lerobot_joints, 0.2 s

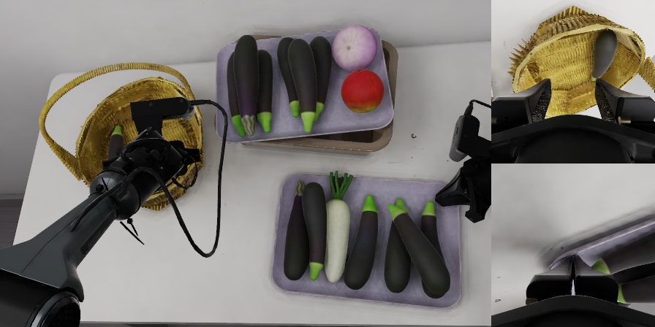R joints -4 121 -59 52 51 -111, 321 -186 18, -5 61 -79, -90 31 30, 0. L joints -13 95 -53 38 41 -53, 355 293 140, 41 34 -85, -23 94 26, 51. Camera 0 3 863, 42 16 -89, 3 -99 -17
{"right_j1.pos": -3.9, "right_j2.pos": 121.5, "right_j3.pos": -58.6, "right_j4.pos": 52.4, "right_j5.pos": 51.2, "right_j6.pos": -111.3, "right_grip.pos": 0, "left_j1.pos": -13.5, "left_j2.pos": 94.5, "left_j3.pos": -53.3, "left_j4.pos": 37.8, "left_j5.pos": 40.6, "left_j6.pos": -52.5, "left_grip.pos": 51}

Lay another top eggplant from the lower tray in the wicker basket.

{"right_j1.pos": -3.9, "right_j2.pos": 121.5, "right_j3.pos": -58.6, "right_j4.pos": 52.4, "right_j5.pos": 51.2, "right_j6.pos": -111.3, "right_grip.pos": 0, "left_j1.pos": -29.2, "left_j2.pos": 92.2, "left_j3.pos": -54.8, "left_j4.pos": 32.1, "left_j5.pos": 49.4, "left_j6.pos": -65.6, "left_grip.pos": 52}
